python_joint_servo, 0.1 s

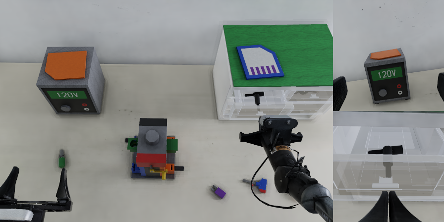R joints 6 82 -27 10 -26 -7, 378 -275 176, 91 1 -42, 1 -100 -1, 0. L joints 0 2 -1 7 1 1, 187 297 262, 100 1 6, 2 -99 -12, 99. Camera 4 4 865, 51 0 -86, 1 -100 0
right.servo_j([0.100, 1.432, -0.476, 0.180, -0.445, -0.123])
right.gripper.move(0.000)
left.servo_j([-0.007, 0.026, -0.012, 0.115, 0.016, 0.019])
left.gripper.move(0.099)

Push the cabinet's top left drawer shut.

right.servo_j([0.093, 1.505, -0.564, 0.158, -0.453, -0.113])
